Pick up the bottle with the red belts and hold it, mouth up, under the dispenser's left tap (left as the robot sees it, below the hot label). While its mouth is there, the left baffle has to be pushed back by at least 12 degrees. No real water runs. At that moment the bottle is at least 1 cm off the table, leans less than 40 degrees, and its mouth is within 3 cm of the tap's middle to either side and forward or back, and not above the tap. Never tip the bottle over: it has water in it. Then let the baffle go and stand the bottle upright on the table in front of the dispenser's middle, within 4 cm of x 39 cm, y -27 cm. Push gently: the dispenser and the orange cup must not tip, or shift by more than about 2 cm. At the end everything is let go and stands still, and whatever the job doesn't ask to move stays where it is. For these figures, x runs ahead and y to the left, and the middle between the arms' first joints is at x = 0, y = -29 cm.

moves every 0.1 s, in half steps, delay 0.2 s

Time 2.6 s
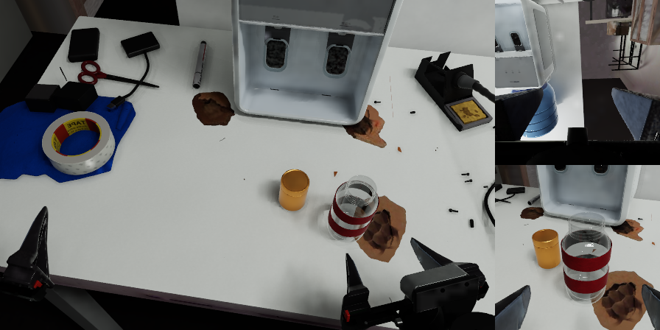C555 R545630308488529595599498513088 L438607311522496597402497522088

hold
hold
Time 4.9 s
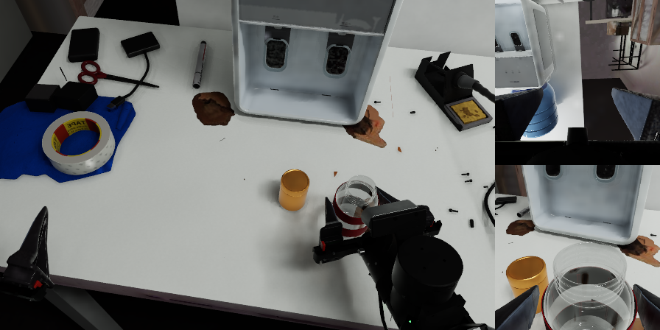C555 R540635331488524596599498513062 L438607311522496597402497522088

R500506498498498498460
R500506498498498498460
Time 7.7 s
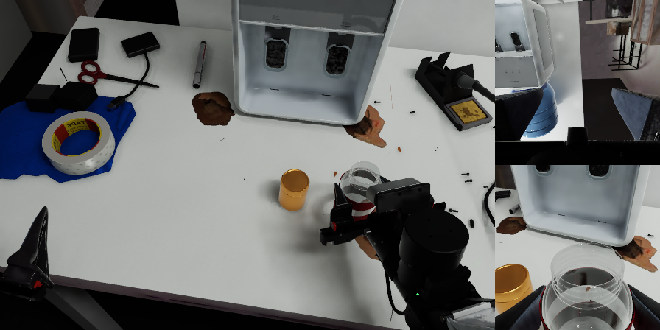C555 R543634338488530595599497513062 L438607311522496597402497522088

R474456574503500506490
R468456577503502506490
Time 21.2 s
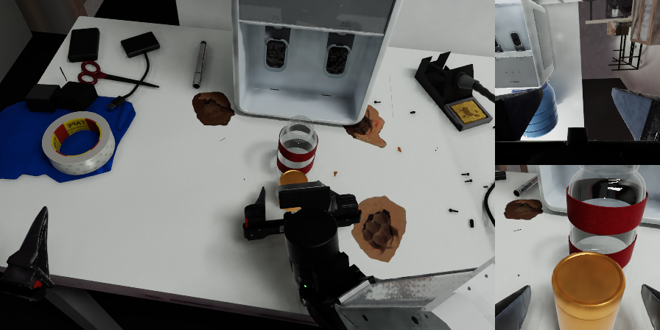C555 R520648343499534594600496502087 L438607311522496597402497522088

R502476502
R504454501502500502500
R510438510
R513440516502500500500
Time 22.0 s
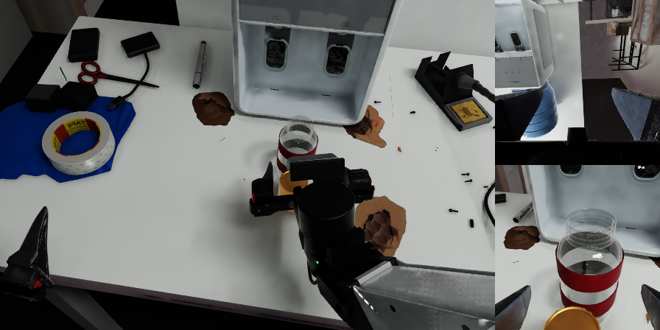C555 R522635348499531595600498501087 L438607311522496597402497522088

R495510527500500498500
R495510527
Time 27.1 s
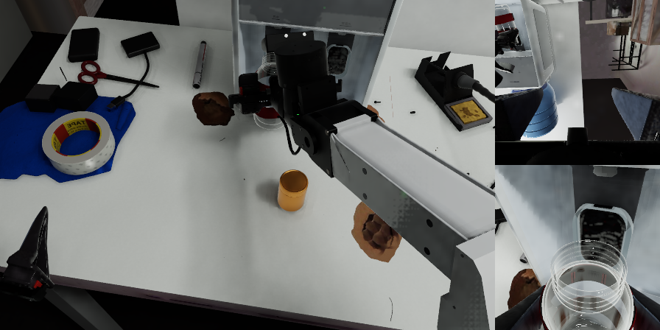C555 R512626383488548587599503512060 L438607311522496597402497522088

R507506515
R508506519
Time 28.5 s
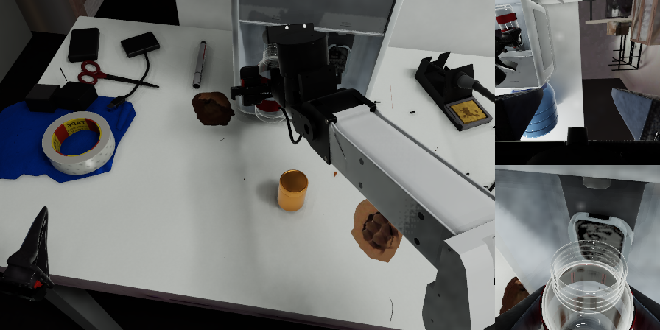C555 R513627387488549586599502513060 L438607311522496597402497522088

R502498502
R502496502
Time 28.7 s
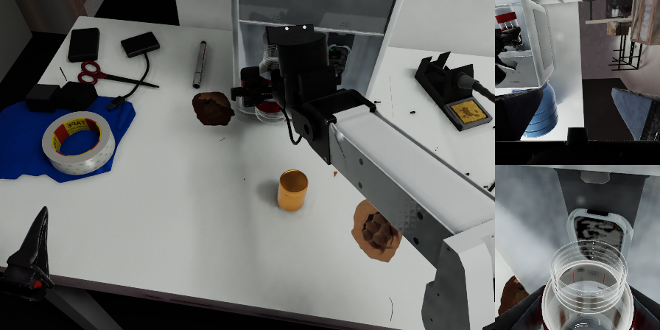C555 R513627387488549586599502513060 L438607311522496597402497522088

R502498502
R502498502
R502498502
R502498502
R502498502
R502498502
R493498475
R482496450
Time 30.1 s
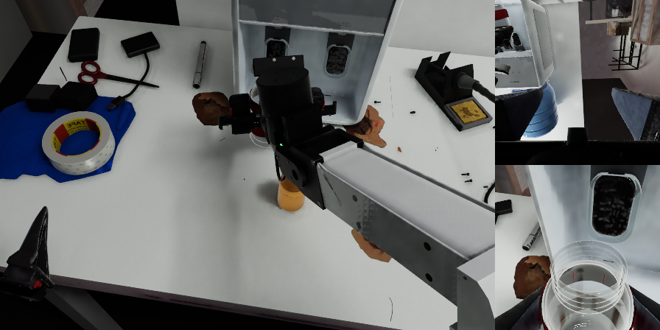C555 R509627372496546589600499506060 L438607311522496597402497522088

R467490443509502502490
R470492441509502502490
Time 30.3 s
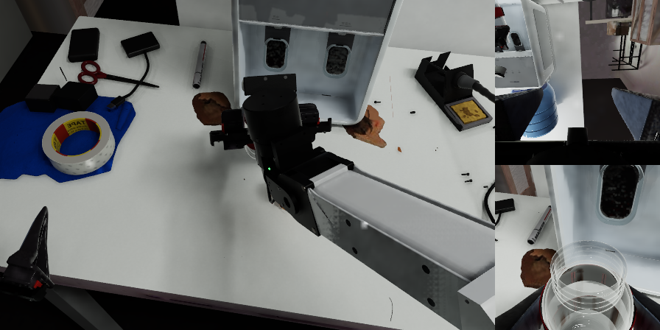C555 R507627363500542591600497501060 L438607311522496597402497522088

R474498430509504502490
R474500419510506500490
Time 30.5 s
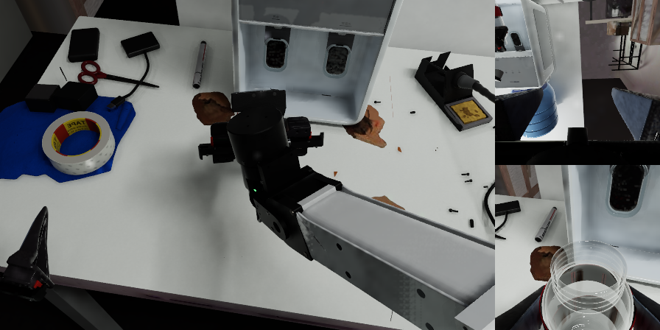C555 R505627360501540592600497500060 L438607311522496597402497522088

R470496439509500502490
R484500440509500502490
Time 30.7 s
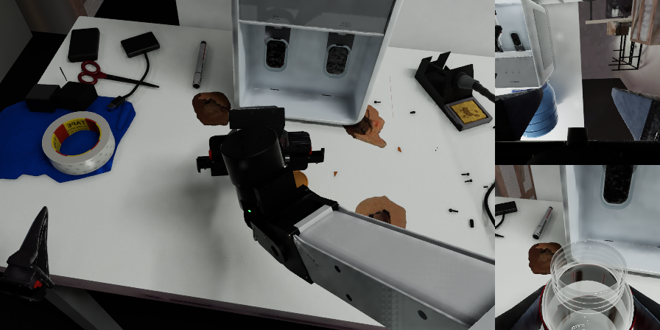C555 R505627353505537593600496496060 L438607311522496597402497522088

R499506431508502500490
R501512422508504500490
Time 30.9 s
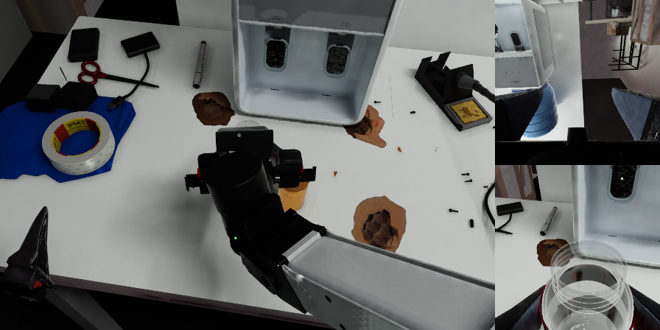C555 R503627347506533594600497494060 L438607311522496597402497522088

R489506441
R500510455
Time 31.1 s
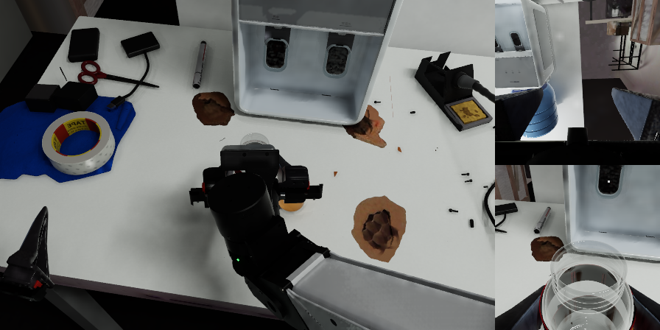C555 R505629340510531595599495491060 L438607311522496597402497522088

R511516463
R512522465
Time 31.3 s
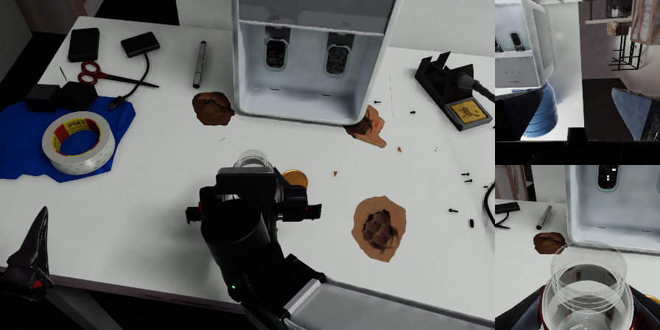C555 R504629337510530595600496491060 L438607311522496597402497522088

R505518471498494500490
R501512475498494502490
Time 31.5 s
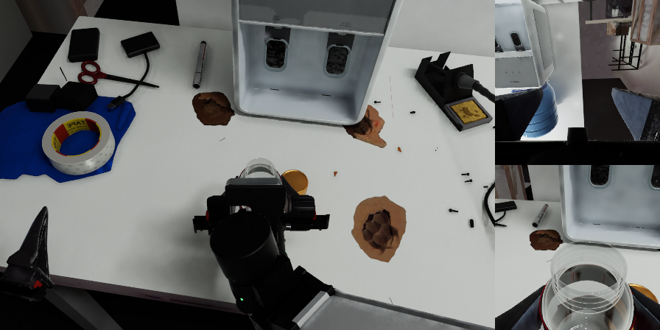C555 R507631334510529595599496490060 L438607311522496597402497522088

R498512480498494502490
R495516485498494502490
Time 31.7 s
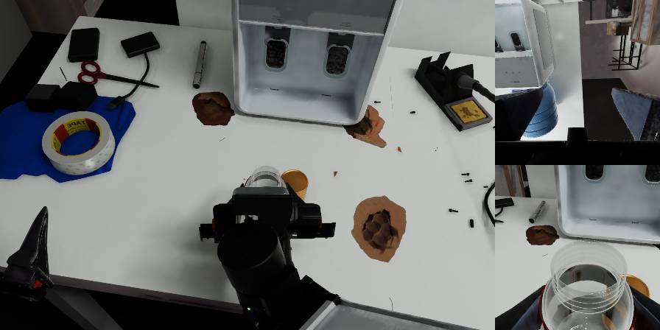C555 R509632332511529595599496490060 L438607311522496597402497522088

R493518487498494500490
R493520487498494500490
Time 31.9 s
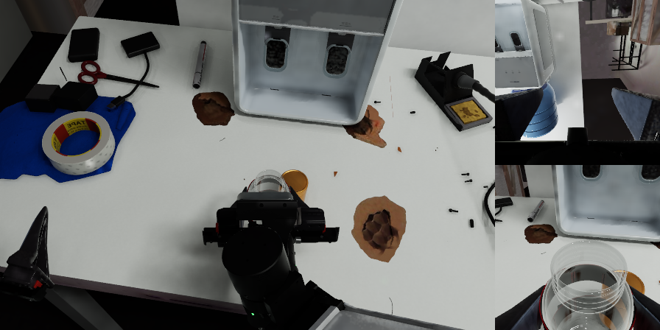C555 R510633331511529595599497490060 L438607311522496597402497522088

R495524487498494498490
R494526489496494499490
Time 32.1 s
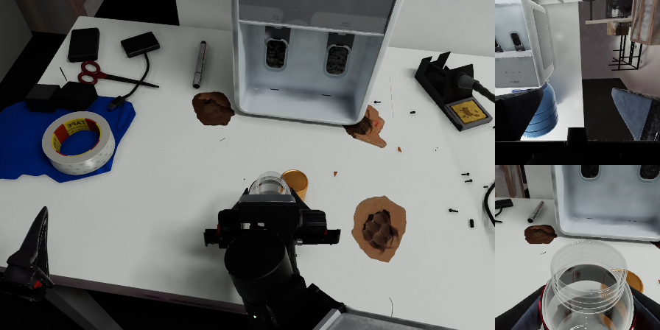C555 R510633331511528595599497490060 L438607311522496597402497522088

R492518489496494499490
R490514490496492499490
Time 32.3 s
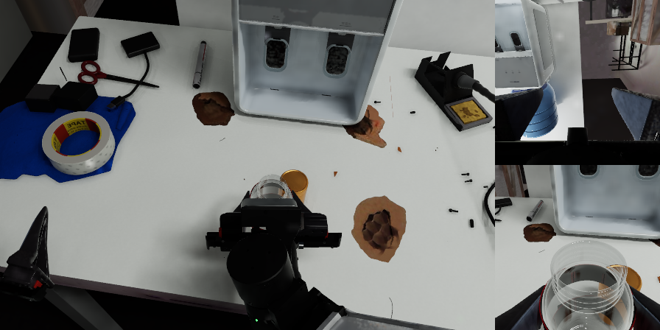C555 R511634330511528595599498490060 L438607311522496597402497522088

R488512490496492499490
R488512490496492499490
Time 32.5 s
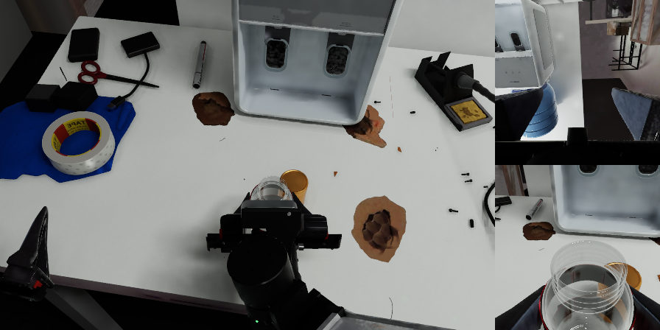C555 R511635330511528595599497490060 L438607311522496597402497522088

R486510490496492499490
R486510490496492499490
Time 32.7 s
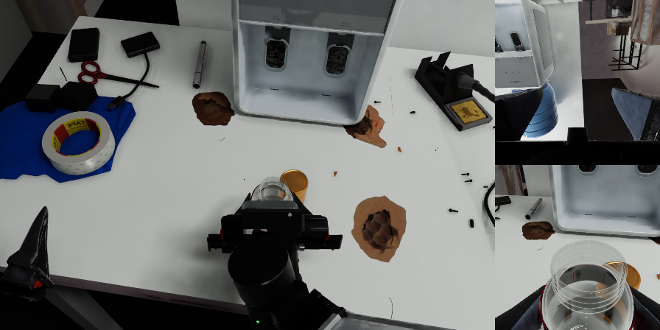C555 R511635330511528595599497489060 L438607311522496597402497522088

R491510494498494500490
R493508493
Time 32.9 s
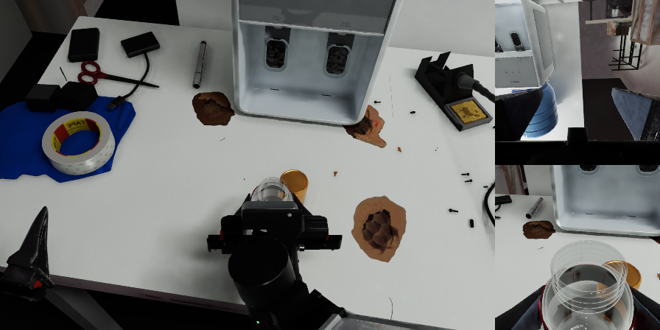C555 R511635330510529595599497490060 L438607311522496597402497522088

R495502497
R498502498
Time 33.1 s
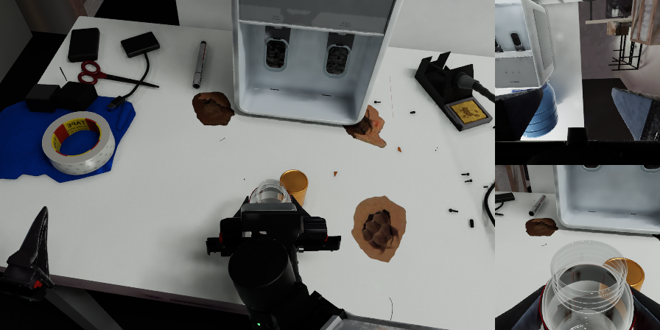C555 R510636330509529595600497492060 L438607311522496597402497522088

hold
hold
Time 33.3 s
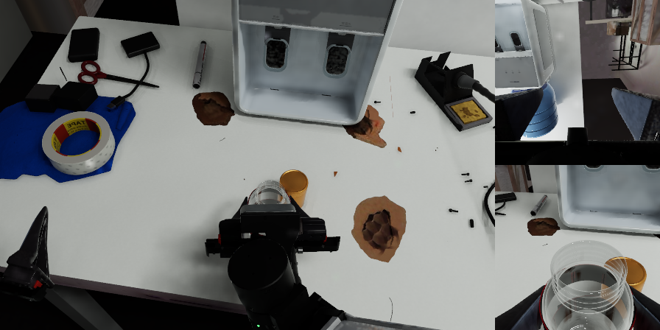C555 R510636329508529595600497492060 L438607311522496597402497522088

R500502500500500498528
R500502500500500498528
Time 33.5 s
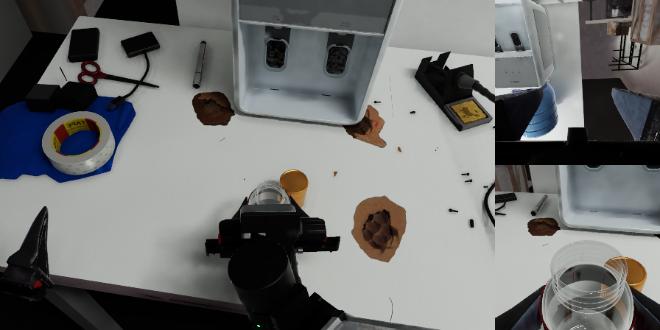C555 R510636329508529595600498492060 L438607311522496597402497522088

R500502500500500500524
R500502500498500500505
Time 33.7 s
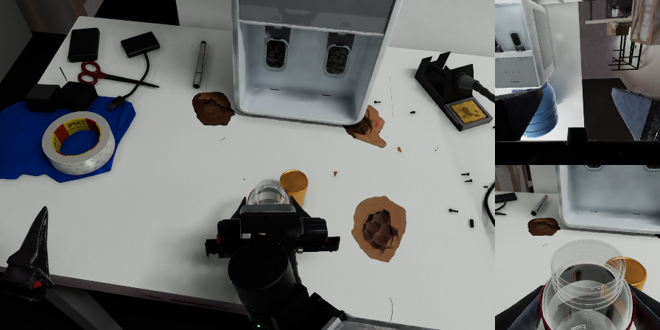C555 R510636329508529595600497492073 L438607311522496597402497522088

hold
hold
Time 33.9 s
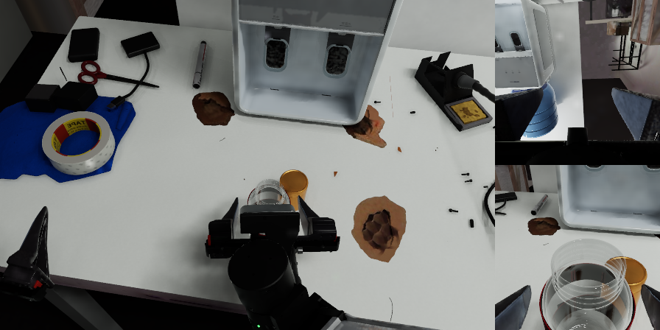C555 R510636329508529595600497493087 L438607311522496597402497522088

hold
R501488473
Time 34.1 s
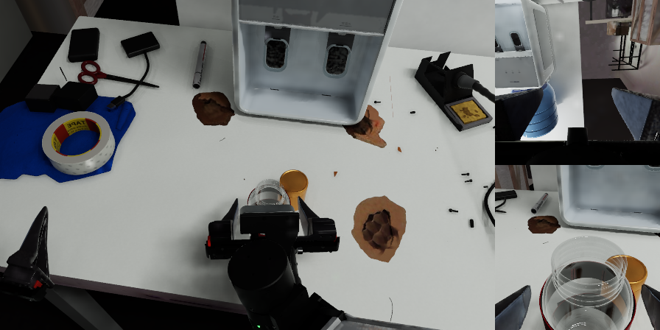C555 R510637329508530595600497493087 L438607311522496597402497522088

R500480447
R500470435
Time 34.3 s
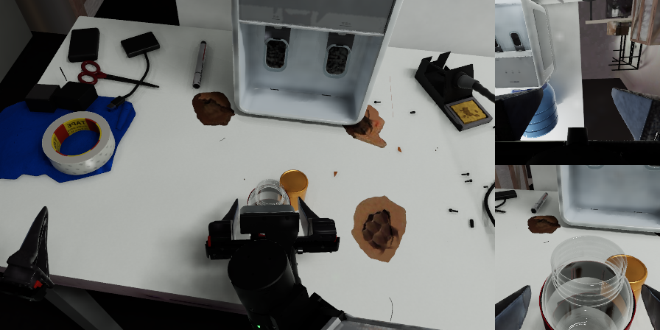C555 R510637329508530595600497493087 L438607311522496597402497522088

R505470442
R509474451
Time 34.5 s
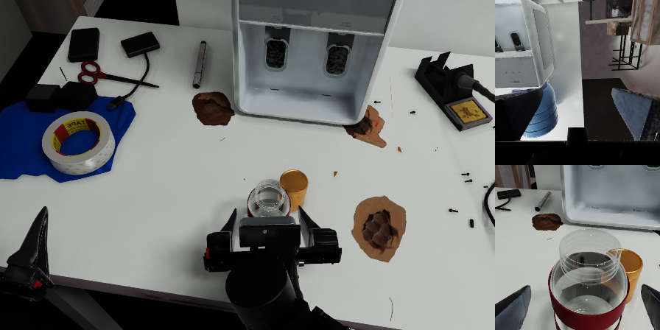C555 R509634323507530595600497494087 L438607311522496597402497522088

R507482464
R506476456
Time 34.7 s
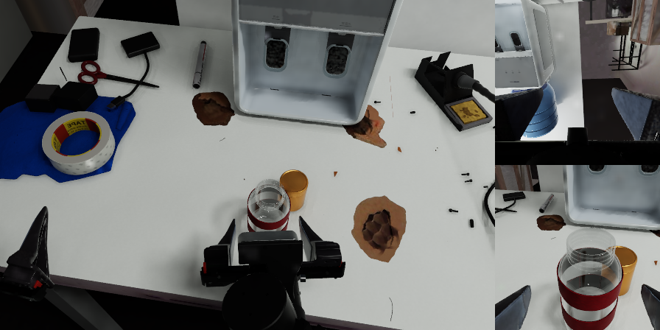C555 R509631318506530595600497494087 L438607311522496597402497522088

R508468446
R507474462
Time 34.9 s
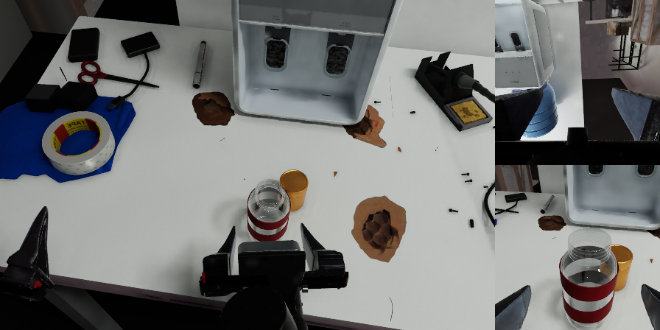C555 R509630314507530595600497494087 L438607311522496597402497522088

R508492486
R508504498
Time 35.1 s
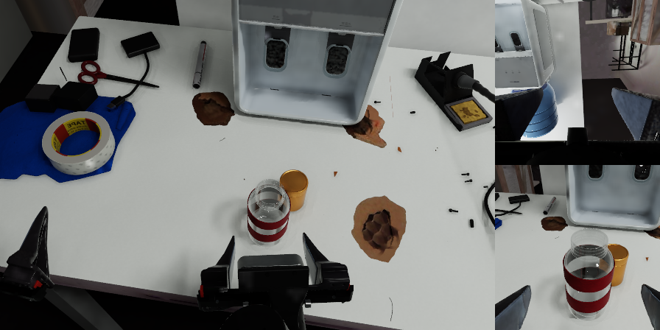C555 R509626309506530595600498494087 L438607311522496597402497522088

R506502499
R506500499
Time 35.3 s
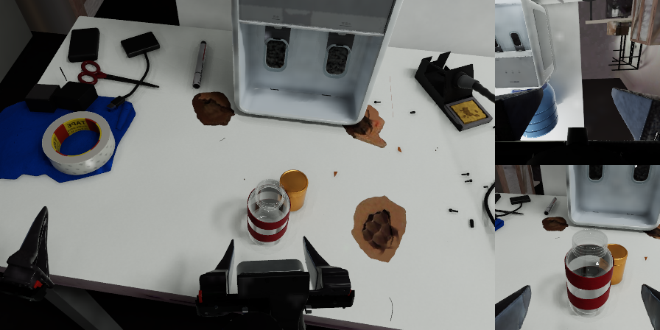C555 R509626308506530595600498494087 L438607311522496597402497522088

R506500501
R506500499
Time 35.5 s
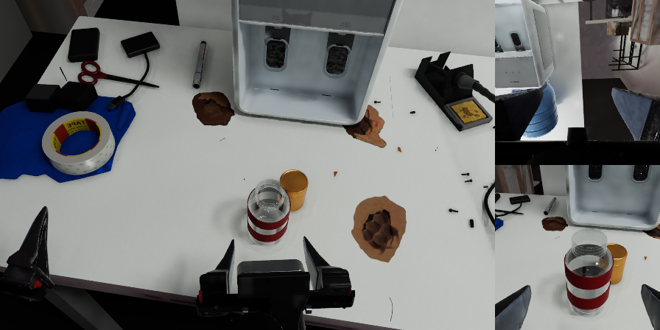C555 R509626308507530595600498494087 L438607311522496597402497522088

R502500500
hold
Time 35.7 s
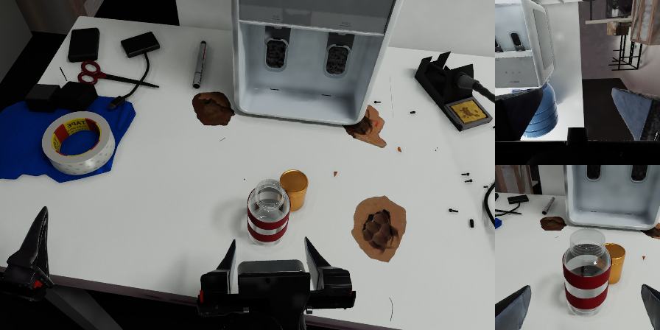C555 R509626308507530595600497493087 L438607311522496597402497522088

hold
hold
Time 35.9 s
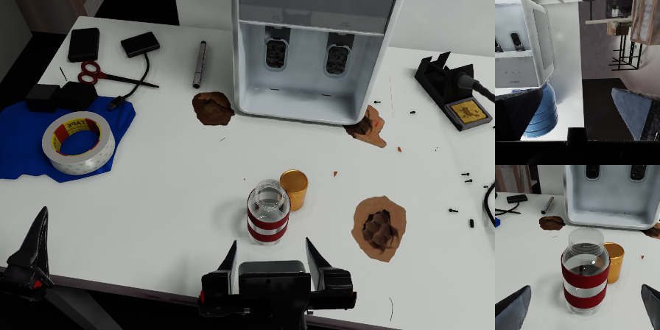C555 R510626308508530595600497493087 L438607311522496597402497522088

hold
hold
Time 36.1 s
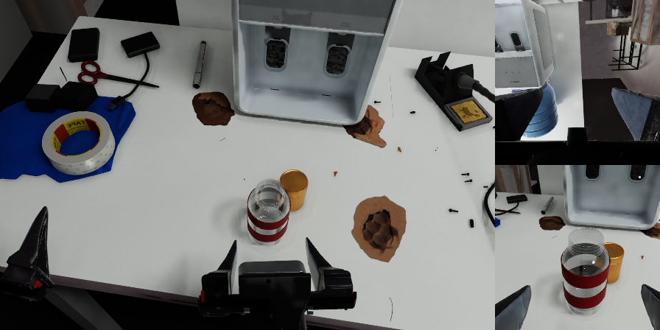C555 R510626308508530595600497493087 L438607311522496597402497522088

hold
hold
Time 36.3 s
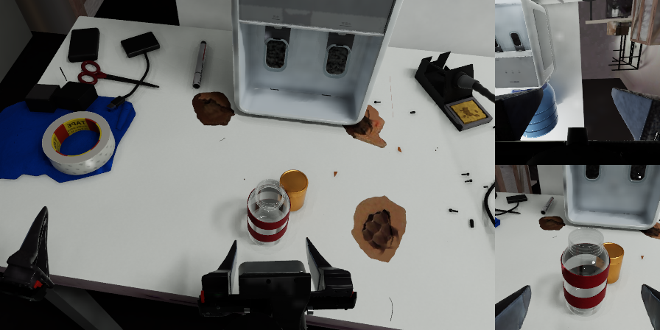C555 R510626308508530595600497493087 L438607311522496597402497522088

hold
hold
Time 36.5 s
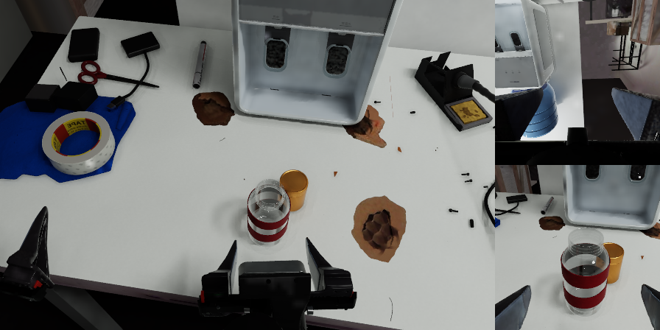C555 R510626308508530595600497493087 L438607311522496597402497522088

hold
hold
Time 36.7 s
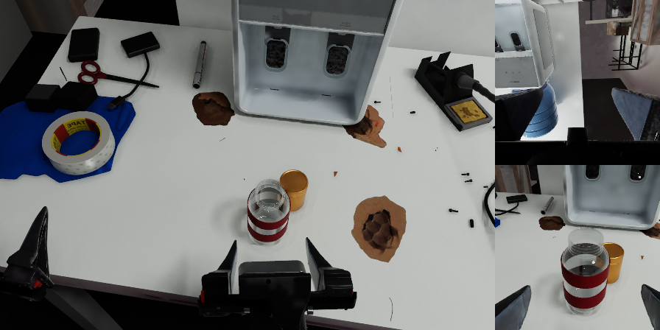C555 R510626308508530595600497493087 L438607311522496597402497522088

hold
hold
